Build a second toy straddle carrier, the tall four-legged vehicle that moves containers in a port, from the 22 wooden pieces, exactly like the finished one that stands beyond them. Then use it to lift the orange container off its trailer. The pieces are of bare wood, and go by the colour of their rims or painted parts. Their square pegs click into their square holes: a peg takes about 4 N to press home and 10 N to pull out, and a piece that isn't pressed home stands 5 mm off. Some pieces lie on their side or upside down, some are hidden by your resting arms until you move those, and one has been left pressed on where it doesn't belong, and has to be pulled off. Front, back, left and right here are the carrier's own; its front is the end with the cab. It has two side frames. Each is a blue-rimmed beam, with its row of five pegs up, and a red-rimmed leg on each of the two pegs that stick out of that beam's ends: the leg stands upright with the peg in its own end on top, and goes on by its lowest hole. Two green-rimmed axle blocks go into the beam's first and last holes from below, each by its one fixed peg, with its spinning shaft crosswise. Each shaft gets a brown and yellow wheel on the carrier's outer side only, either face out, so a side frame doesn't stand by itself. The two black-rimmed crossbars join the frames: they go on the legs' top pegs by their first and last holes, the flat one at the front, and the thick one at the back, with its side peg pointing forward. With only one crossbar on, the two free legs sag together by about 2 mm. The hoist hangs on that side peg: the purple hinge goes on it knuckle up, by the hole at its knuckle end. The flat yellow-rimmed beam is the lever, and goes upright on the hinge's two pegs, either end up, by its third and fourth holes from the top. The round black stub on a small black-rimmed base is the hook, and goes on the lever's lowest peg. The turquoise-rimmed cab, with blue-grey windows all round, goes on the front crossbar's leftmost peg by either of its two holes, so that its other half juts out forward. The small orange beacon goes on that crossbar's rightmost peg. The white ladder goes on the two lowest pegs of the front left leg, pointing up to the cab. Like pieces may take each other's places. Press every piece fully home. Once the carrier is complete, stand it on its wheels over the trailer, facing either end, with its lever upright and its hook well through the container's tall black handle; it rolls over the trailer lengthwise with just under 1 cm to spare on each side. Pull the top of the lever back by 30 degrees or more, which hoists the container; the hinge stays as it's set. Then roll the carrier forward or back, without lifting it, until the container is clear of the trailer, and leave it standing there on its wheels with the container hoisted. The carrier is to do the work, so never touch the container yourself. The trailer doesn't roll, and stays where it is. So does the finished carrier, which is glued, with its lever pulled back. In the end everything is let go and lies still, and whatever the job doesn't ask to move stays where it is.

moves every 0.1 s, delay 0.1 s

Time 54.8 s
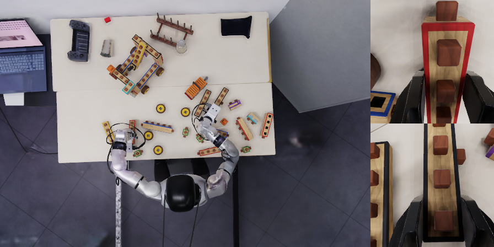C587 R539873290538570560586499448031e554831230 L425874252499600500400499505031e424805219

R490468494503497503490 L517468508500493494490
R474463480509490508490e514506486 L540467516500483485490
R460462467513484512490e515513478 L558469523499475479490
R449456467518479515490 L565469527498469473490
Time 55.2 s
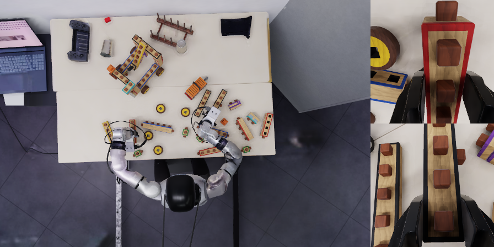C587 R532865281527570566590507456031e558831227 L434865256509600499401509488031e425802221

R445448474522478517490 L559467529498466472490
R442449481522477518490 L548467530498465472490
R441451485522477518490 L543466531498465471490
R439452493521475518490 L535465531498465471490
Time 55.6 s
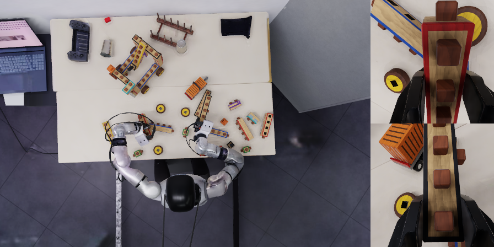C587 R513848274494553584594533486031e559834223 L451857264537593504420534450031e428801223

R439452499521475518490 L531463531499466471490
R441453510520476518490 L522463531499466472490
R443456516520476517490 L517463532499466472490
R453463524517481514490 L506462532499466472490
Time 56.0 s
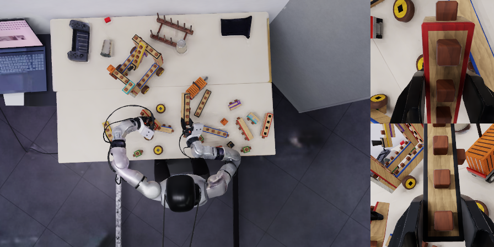C587 R490831277455524586581551528031e554834227 L457847274559577524467550420031e425800220

R460467528514484513490 L498460532499466471490
R472475525510489510490 L497461527501472475490
R480481520507492508490 L500465520501479480490
R489488511503495505490 L506471511502489488490
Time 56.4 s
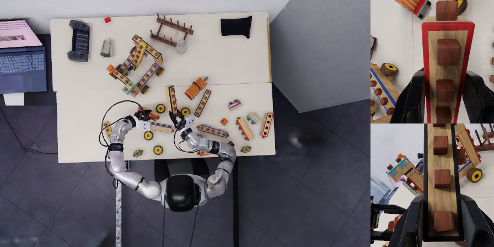C587 R480825285442509581571554545031e549833231 L454839281565563542506551414031e423799217

R495491505502498504490 L511475507503496493490
R498493501e496504499 L511480505504499496490
R498493500 L508484505504500497490
R499493500 L505485505504500497490
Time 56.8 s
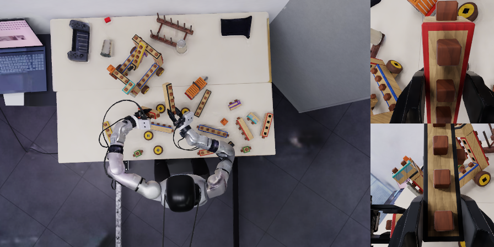C587 R479824285441508580569556546031e548833232 L456837281565562543510550414031e423797216

R500494501 L505485505504500498490
R499495500 L505485506504500498490
R499496500 L505485505504500497490
R499497500 L503489504503500498490
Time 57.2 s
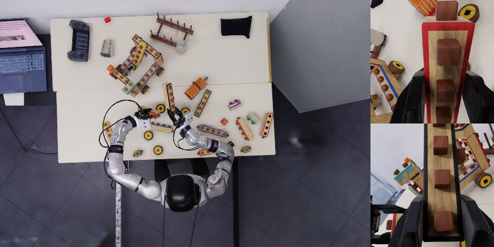C587 R480823285441507580569556546031e548833232 L456836282566561544510551415031e423797216

L502492503503500498490
L501495502
L500497501
L499500501
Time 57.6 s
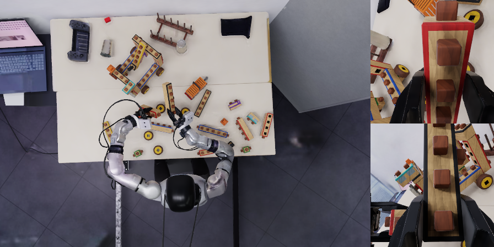C587 R479823285441506580569556546031e548833232 L457834282567559546511553416031e423797216

hold
hold
hold
hold
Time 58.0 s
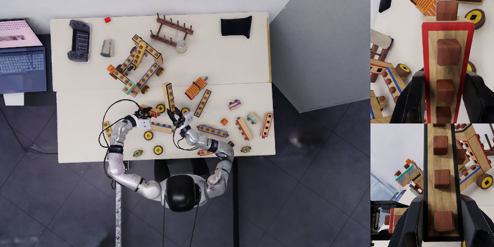C587 R479823285441506580569556546031e548833232 L457834283567559546511553416031e423797216

L504503502
L507505504
L511509509
L513511512
L514512514
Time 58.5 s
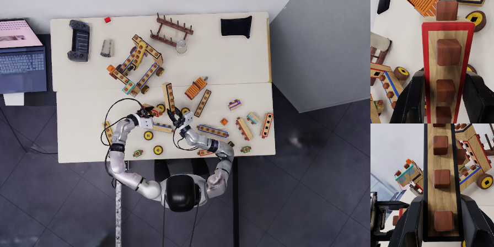C587 R479823285441506580569556546031e548833232 L462837285568559545510553416031e425798219

L513511514
L511506509
L508500505
L506498502
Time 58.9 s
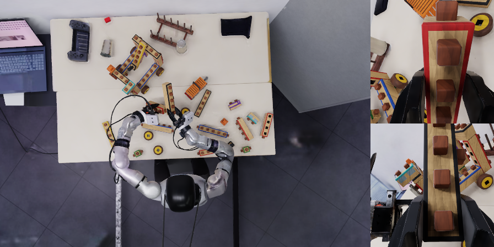C587 R479823285441506580569556546031e548833232 L465839288567558546511553416031e427800222

L507498500
L505498500
L503498500
L502499500
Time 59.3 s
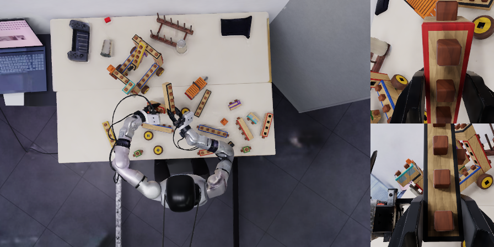C587 R479823285441506580569556546031e548833232 L467839288567559546512553416031e427799223

L502499500
L502499500
hold
hold
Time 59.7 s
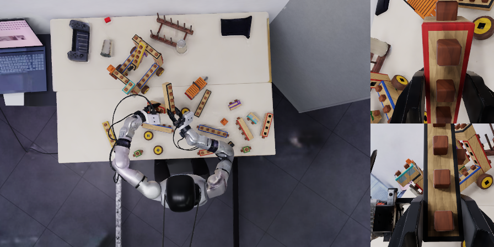C587 R479823285441506580569556546031e548833232 L467839288567558546511553416031e427799223

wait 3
L500499500
L500498500
hold
hold
L500499499
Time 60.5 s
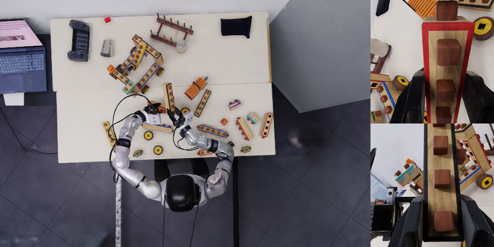C587 R479823285441506580569556546031e548833232 L467838288567559546511553416031e428799223

L501498499
L501498499
L500498499
L500498499
L501498500
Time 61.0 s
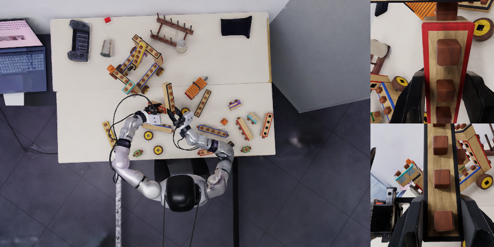C587 R479823285441506580569556546031e548833232 L468838288567559545510553416031e427798222

L501498500
L500498500
L501497499
L501497500
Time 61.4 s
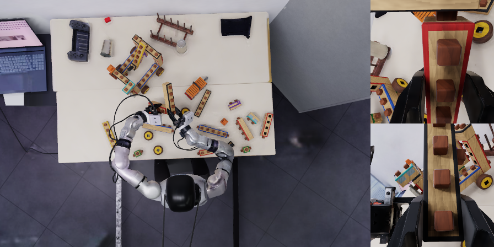C587 R479823285441506581569556546031e548833232 L469837287567559545510553416031e427798222

L501498500
L501498500
L501498500
hold
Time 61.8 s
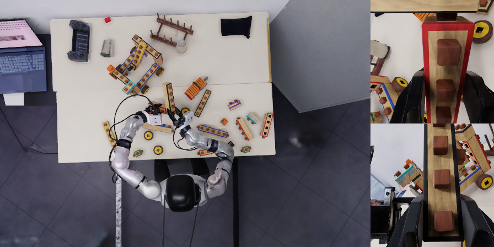C587 R479822285441506581569556546031e548833232 L469837287566559546511553416031e427797222

L501498500
L501498500
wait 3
R499504499499499499490 L505495500502502499490
R497506499 L510491499502503499490
R497508498498498498490 L512489498503503498490
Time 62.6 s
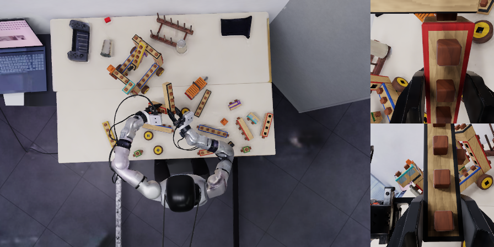C587 R479822286441505580568556547031e548833232 L469836287566559546511554416031e427797222

R496510498497499498490 L514488498503504497490
R496511497497498497490 L512490498502504497490
R497510498497499498490 L510491499502503498490
R497509498497499498490 L510491499502503498490
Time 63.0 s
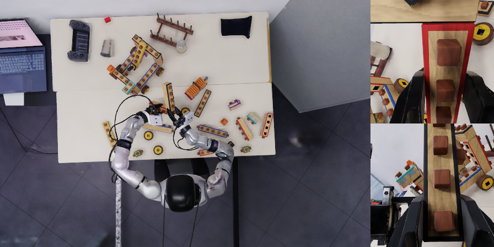C587 R479822286441505580568556547031e547833232 L470836287566559546511554416031e427797222

R497509498498499498490 L509491499502503498490
R499506499 L505495499501502498490
R501503499499500498490 L501499500500501499490
R501502500 L497502501500500500490
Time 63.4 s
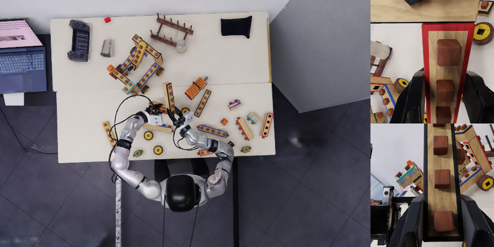C587 R479822286441505580568556547031e547833232 L469836287566559546511554416031e427797222

R501500500500500499490 L494505502
L495505502
L496503502
L496503501
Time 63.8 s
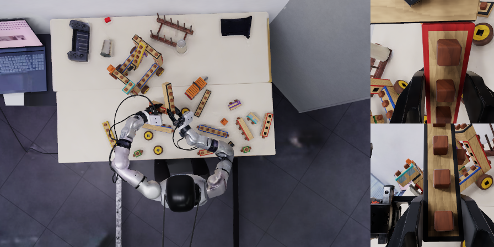C587 R479822285441506580569555547031e547833232 L470836287568558545510554416031e427797222

L496503501
L496503501
L495503501
L495504501
L496503501
L496503501
L496503501
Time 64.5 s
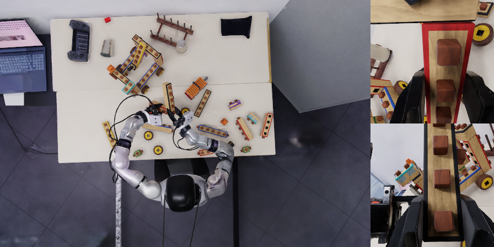C587 R479823285440507580569555547031e548833232 L470836287568558545509554416031e427798222

L496502501
L497502501
L497502501
L497502501
L497501501
L498501501
L498501500
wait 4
L499501500500499500521
L499501500500499500521
L499500500500499500517
L507499496500503499500
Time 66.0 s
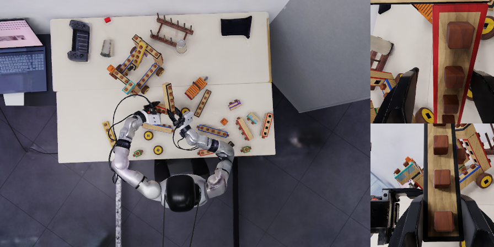C587 R479823285440507580569555547031e548833232 L467837288565559548512554417051e427798222

L508499496499503499500
L506499497
L503499499
L497495496
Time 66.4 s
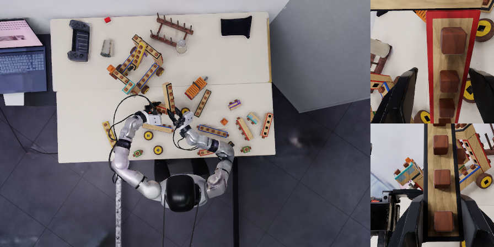C587 R479823285440507580569555547031e548833232 L468837287566559546511554416051e426797221

L491491493
L486484486501502500500
L484480482501503500500
L496471477509514499500
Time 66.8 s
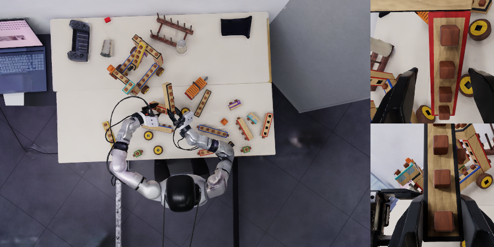C587 R479823285440507580569555547031e547833232 L463830283568557546509555417051e424796217

L510466474515524499500
R491493505 L495467479518519501500
R481485510 L471472485517508503500
R491498510507503495490 L464483491512500504500
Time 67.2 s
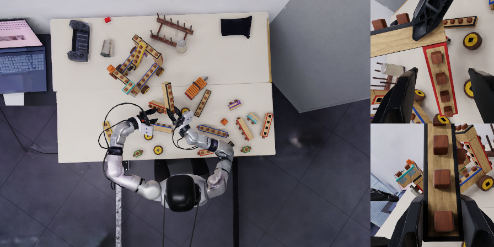C587 R476819287440505580568555548031e547833232 L460820277576550542495569428051e422795213

R508516508514507488490 L473491494508498503500
R527534501523510481490 L486497497504498502500
R535539495527510478490 L493500499
R538538492527509474490 L498500501
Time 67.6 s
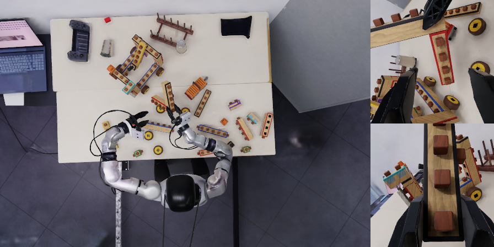C587 R485831288451497587583527548031e549834230 L454818275573549547494574433051e419795209

R533532490526507472490
R524521489522500469490
R518513488518495467490
R509501488513489467490
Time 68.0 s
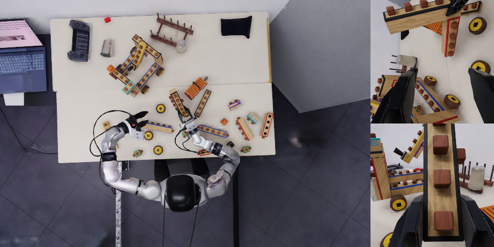C587 R494837286450492586586486548031e557833225 L454817275573549547494574433051e419795209

R500493487510484468490e523470501
R496488487507481469490e520466503
R495485488506480469490
R496480490507479470490
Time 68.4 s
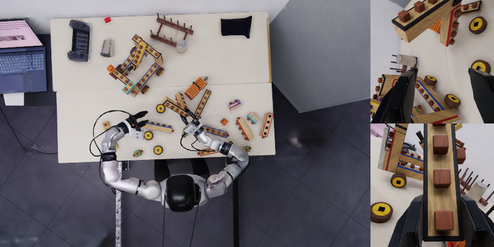C587 R493832282431505572560449562031e564821226 L454818275573549547494574433051e419795209

R496482490506479471490
R498485491506479471490
R498485492507479472490
R491493501506485479490
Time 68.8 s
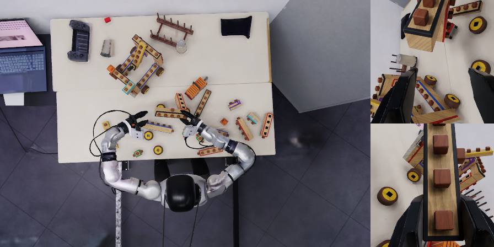C587 R490824277417526550518428567031e566810229 L454818275573549547494574433051e419795209

R484502510503492487490
R483509515501499494490
R487509518500503497490
R496506515500504499490
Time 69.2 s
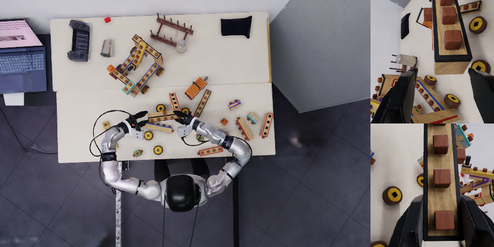C587 R482826279416534542502425566031e561807234 L453818275573549547494574433051e419795209

R502502511500504500490
R506500508501504500490
R504499506501503500490
R504499505501503500490
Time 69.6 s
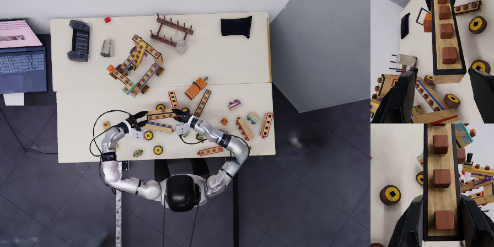C587 R482826280417535543503425566031e559808235 L453818275573549547494574433051e419795209

R504498505501503501490
R503498505
R502499503
R502499502
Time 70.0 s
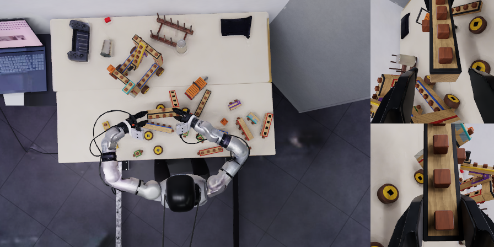C587 R482826281417534545504425566031e559808235 L454818275573549547494574433051e419795209

hold
hold
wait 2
L503502499
L506503499500500498500
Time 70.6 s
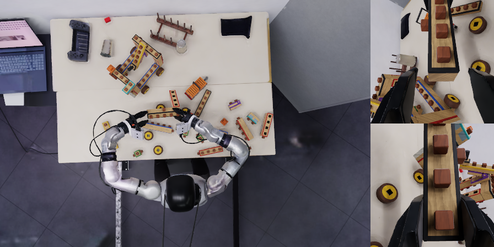C587 R482826281418534545505425566031e560808235 L454817275573549548495574433051e419795209

L512508502
L514511506
L514513508
L513513508
